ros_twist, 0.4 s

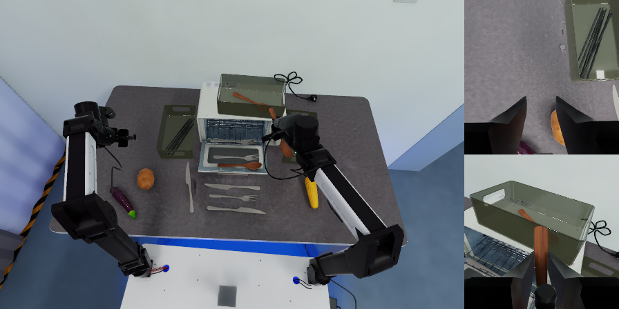R 451 -134 294, 87 36 -34, 41 -91 9, 15. L 398 418 205, 47 -1 -88, 0 -100 0, 34. Camera -90 8 939, 52 0 -85, 4 -100 2

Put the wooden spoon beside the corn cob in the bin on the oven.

right_twist: {linear: {x: 0.108, y: 0.043, z: 0.086}, angular: {x: -0.03, y: -0.20, z: 0.24}}
right_gripper: {position: 0.000}
left_twist: {linear: {x: 0.000, y: 0.000, z: 0.000}, angular: {x: 0.00, y: 0.00, z: 0.00}}
left_gripper: {position: 0.035}
